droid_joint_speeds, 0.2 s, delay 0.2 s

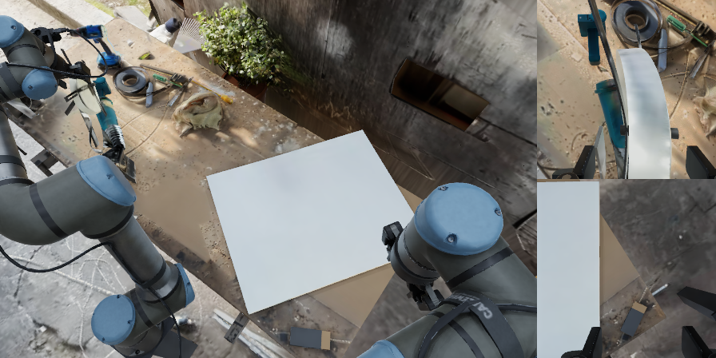R joints -32 -86 -60 -125 81 96, 355 -146 556, 14 -11 -98, -62 -79 0, 65. L joints -25 -107 -74 -71 77 19, 472 926 357, 35 18 -92, 66 -74 11, 74. Camera 85 -30 1200, 42 26 -87, 53 -85 0

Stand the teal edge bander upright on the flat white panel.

[0.00, 0.00, 0.00, 0.00, 0.00, 0.00, 0.25, -0.01, -0.01, 0.02, -0.04, 0.03, -0.01, 0.99]
